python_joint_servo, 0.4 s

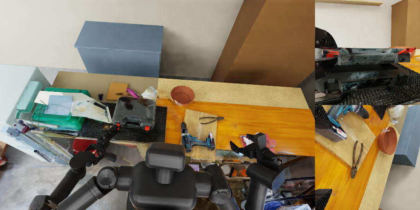R joints 29 -30 -68 -150 -14 71 74, 301 -437 220, 73 30 -62, 43 -90 7, 105. L joints 73 48 39 -134 -42 -10 11, 344 312 140, 89 -40 -21, -19 9 -98, 16. Camera -128 35 1239, 52 2 -85, 7 -100 2
right.servo_j([0.513, -0.526, -1.189, -2.611, -0.248, 1.231, 1.285])
right.gripper.move(0.105)
left.servo_j([1.276, 0.836, 0.683, -2.337, -0.733, -0.180, 0.187])
left.gripper.move(0.016)

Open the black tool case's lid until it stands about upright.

right.servo_j([0.510, -0.579, -1.123, -2.592, -0.265, 1.210, 1.206])
right.gripper.move(0.100)
left.servo_j([1.301, 0.825, 0.816, -2.422, -0.596, -0.178, 0.020])
left.gripper.move(0.015)
